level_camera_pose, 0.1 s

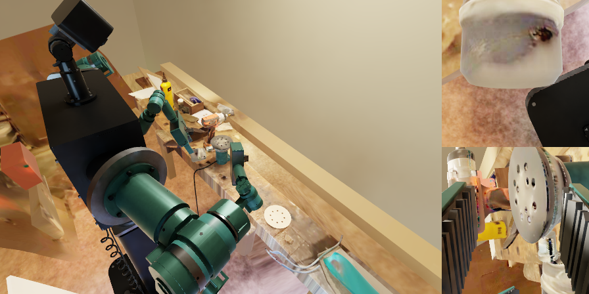R 55 694 769, -6 33 94, 2 94 -33, 33. L -152 743 871, 34 94 5, 18 -1 -98, 80. Camera 894, 0 65 76, 100 0 0
R514673442494533594502594467033 L462686468534594505518499402080

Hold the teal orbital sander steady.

R510676445493533594502594467033 L461691468533594505517499401080
